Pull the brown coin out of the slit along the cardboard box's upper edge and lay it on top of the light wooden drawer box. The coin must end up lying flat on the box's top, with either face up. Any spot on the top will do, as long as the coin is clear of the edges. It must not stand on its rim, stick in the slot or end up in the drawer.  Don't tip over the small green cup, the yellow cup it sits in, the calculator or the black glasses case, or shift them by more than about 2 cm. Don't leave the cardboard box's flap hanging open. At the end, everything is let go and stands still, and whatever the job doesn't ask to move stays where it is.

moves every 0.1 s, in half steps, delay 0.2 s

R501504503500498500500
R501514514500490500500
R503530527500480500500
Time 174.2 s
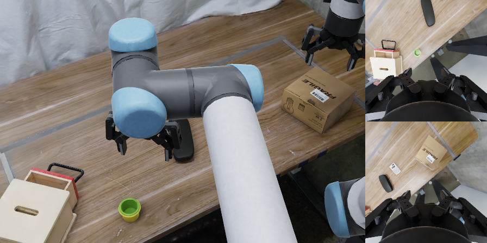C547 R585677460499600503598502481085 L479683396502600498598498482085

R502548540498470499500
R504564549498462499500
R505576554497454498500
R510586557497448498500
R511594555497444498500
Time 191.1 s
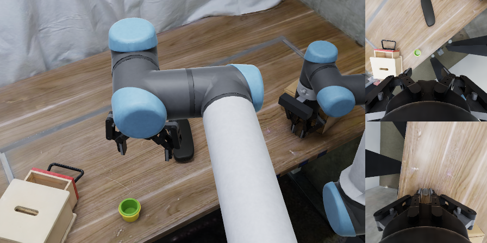C547 R584751474500600500430500571022 L479683396502600498598498482085

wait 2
R498490499
R498482499
R498472499
R498468499
R497472501
R496472500
R496470500
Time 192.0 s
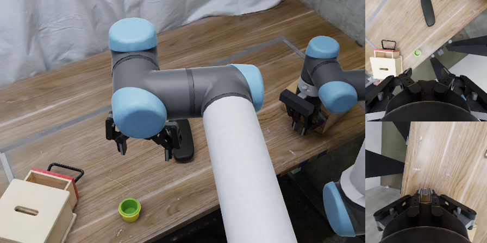C547 R584747473500600500430500571022 L479683396502600498598498482085

R496464500
R496464500
R496470500
R496470500
R496470500
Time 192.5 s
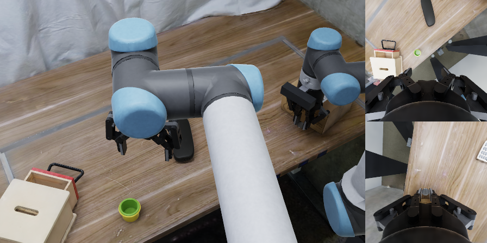C547 R583740473500600499430500571022 L479683396502600498598498482085

R496464500
R494464499
R493464500
R495472501
R496470500
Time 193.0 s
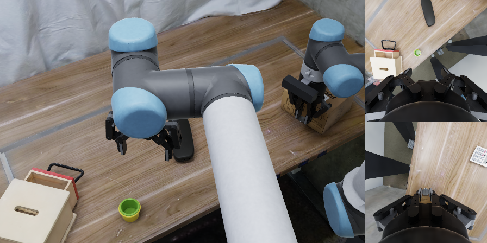C547 R583733472500600499430500571022 L479683396502600498598498482085

R496468500
R496464500
R496464500
R496464500
R496470500
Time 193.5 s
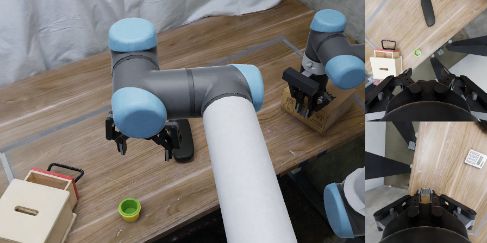C547 R582727472500600499430500571022 L479683396502600498598498482085

R496482500
R497494501
R497496501
hold
hold
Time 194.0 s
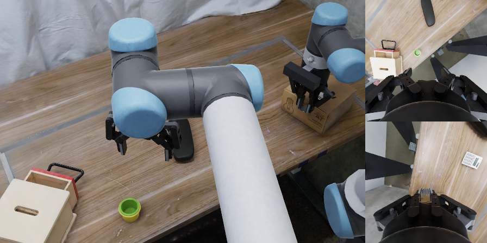C547 R582722472500600500430500571022 L479683396502600498598498482085

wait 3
R494498503500498500490
R478492513499496502490
R455482525498494503490
R429472537499492506490
R402466544498490508490
R376464550495488509490
R349462548494486510490
R324462543492484509490
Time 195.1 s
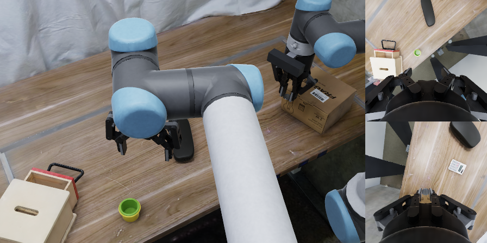C547 R567716479496600499426497567022 L479683396502600498598498482085

R300464528491484511490
R278470511489482510490
R260476489488482512490
R250486464487480511490
R244494435485480510490
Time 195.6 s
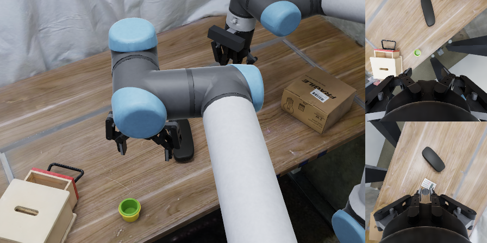C547 R524707486488599492418494557022 L479683396502600498598498482085

R245504405484480507490
R251510379484480504490
R265520355484480504490
R282526334485480503490
R305534318483482502490
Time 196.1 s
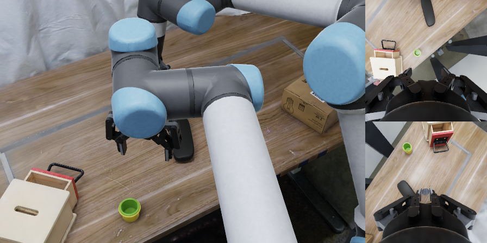C547 R460706464483596477410494543022 L479683396502600498598498482085

R330536312484484500490
R359538315485486498490
R386538324488486497490
R411536341489488498490
R435534366491490499490
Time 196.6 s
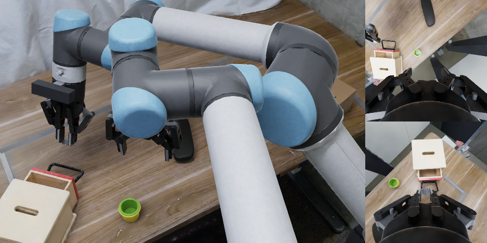C547 R425711427485593465405497532022 L479683396502600498598498482085

R457528400492492498490
R476522439495496497490
R490514473
R497510494
R500508500
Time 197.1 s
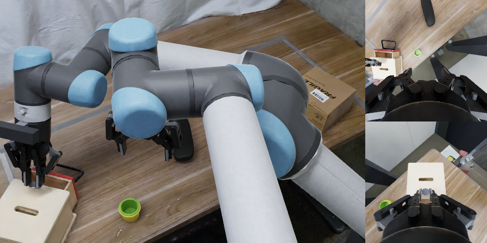C547 R413715402488591459403499526022 L479683396502600498598498482085

R500508500
R503510499
R501508498
R500506500
hold
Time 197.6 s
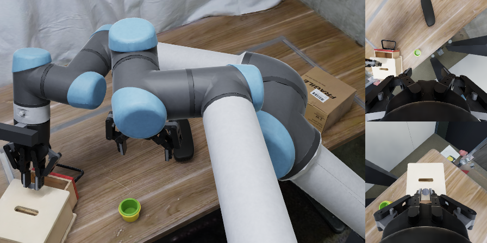C547 R413716402489591459404500526022 L479683396502600498598498482085

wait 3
R500506500
R500510500
R498512499
R499512497
R499510497
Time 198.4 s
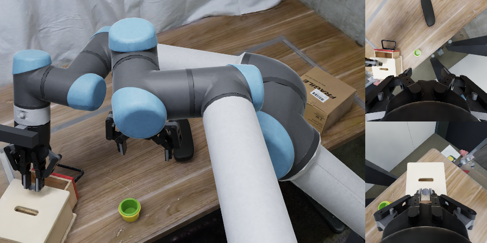C547 R412717402489591459404500526022 L479683396502600498598498482085

R499508497
R498506499
R497508498
R499508497
R499506497
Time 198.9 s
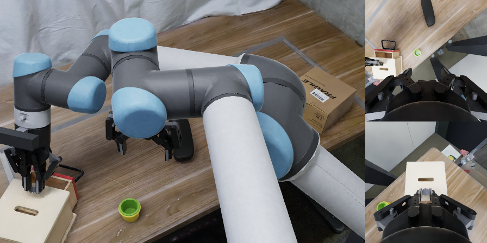C547 R412719402489591459404500526022 L479683396502600498598498482085

R499506497
R497502498
R497504498
R498504499
R499504497
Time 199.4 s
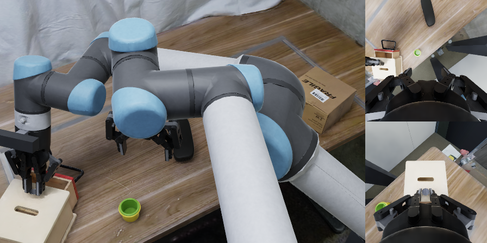C547 R412721401489591459404500526022 L479683396502600498598498482085

R499506497
R498506496
R499504497
hold
hold
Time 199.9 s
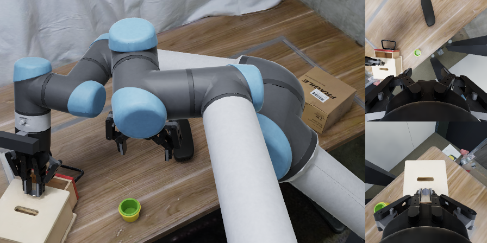C547 R412722401489591459404500526022 L479683396502600498598498482085

hold
hold
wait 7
R500498500500500500517
R500498500500500500517
R500498500500500500517
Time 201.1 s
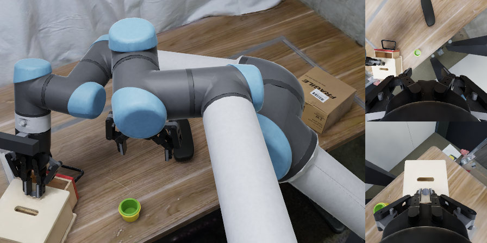C547 R412722401489591459404500526022 L479683396502600498598498482085

R500498500500500500508
hold
hold
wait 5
R499488502500500500517
R500476504500500500517
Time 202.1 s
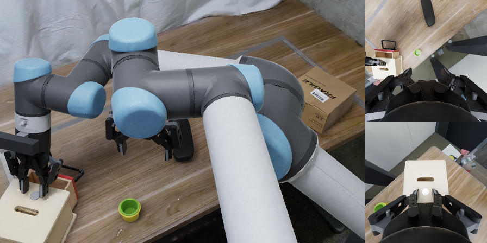C547 R412722401489591459404500526039 L479683396502600498598498482085

R500468507500500500515
R502472508
R503472511500500500530
R502470513500500500530
R502466513500500500528
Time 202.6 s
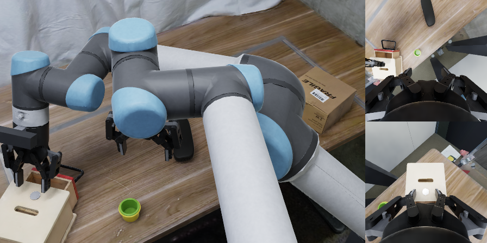C547 R412717401489591459403500526056 L479683396502600498598498482085

R502468513500500500515
R502470513
R501474514
R500484512
R501498510
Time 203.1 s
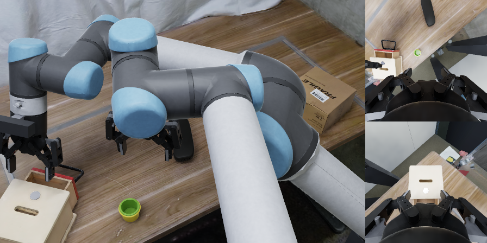C547 R412708403489591459403500526085 L479683396502600498598498482085

R500506507
R500506507
R500504507
R500504507
R500504504
R501504503
R502506501
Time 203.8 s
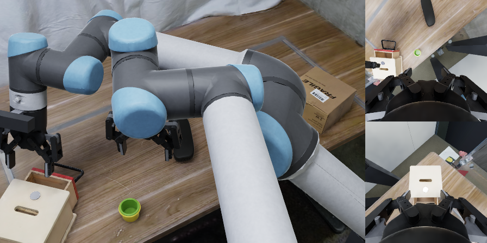C547 R412708404489591459403500526085 L479683396502600498598498482085

R502506501
hold
hold
hold
hold
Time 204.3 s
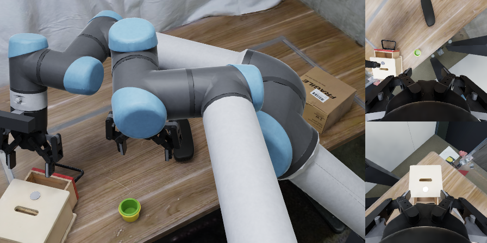C547 R413708404489590459403500526085 L479683396502600498598498482085

hold
hold
hold
hold
hold
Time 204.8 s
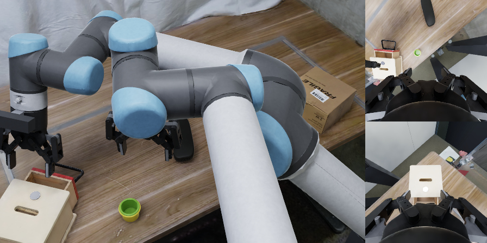C547 R413708404489590459403500526085 L479683396502600498598498482085

hold
hold
hold
hold
hold
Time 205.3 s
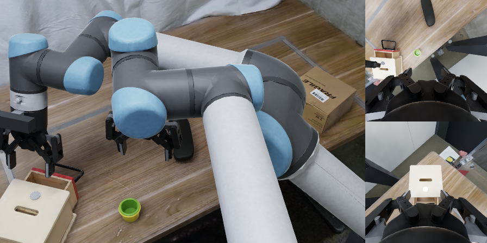C547 R413708404489590459403500526085 L479683396502600498598498482085

done
